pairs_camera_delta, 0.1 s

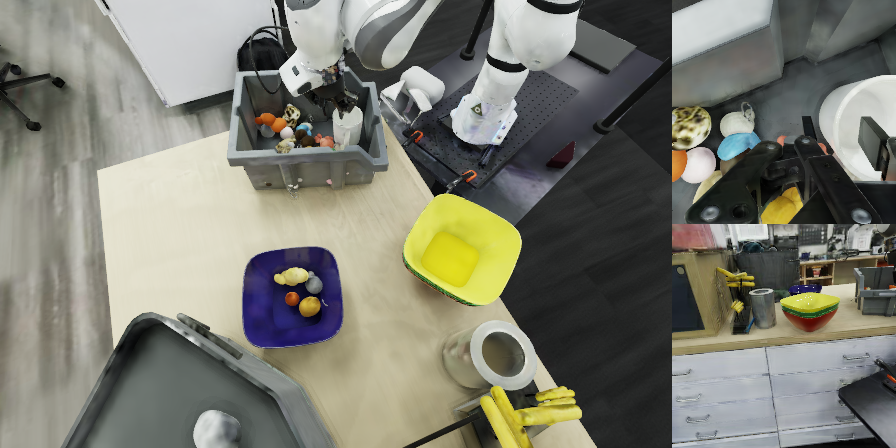R -6 -289 808, 11 20 98, 95 28 -16, 38. Camera 703, 0 -44 -90

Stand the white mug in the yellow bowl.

position x=+0 y=+5 z=+16 rotation rx=-0.6 ry=-0.8 rz=+0.5 grip=+1
